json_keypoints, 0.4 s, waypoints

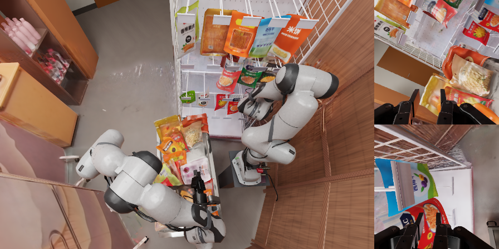R 418 -531 133, 37 -12 -92, -91 17 -38, 22. L -84 -62 272, 99 2 -11, -9 -48 -87, 35. Camera -244 9 1275, 42 -3 -91, -5 -100 1
{"right": {"points": [374.4, -517.2, 243.6, 437.3, -534.9, 140.9, 399.3, -527.7, 124.9]}, "left": {"points": [-203.0, -64.3, 285.7, -86.3, -74.7, 248.0, -81.4, -48.4, 296.0]}}

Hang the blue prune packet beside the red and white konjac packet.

{"right": {"points": [352.9, -507.7, 248.5, 415.1, -534.9, 147.3, 378.2, -523.0, 130.3]}, "left": {"points": [-203.0, -64.3, 285.8, -86.3, -74.6, 248.1, -81.3, -48.6, 295.8]}}
